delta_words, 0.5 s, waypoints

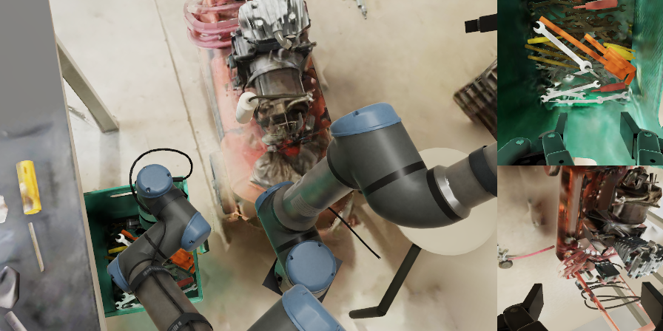R 431 890 512, -53 80 29, -83 -42 -36, 88. L -239 1385 185, -13 96 -25, 98 16 11, 50. Camera 1716, 0 97 26, 100 0 0

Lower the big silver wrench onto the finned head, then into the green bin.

R left 1 tipaway 0 L right 1 up 6 away 3 cw 1 close 1
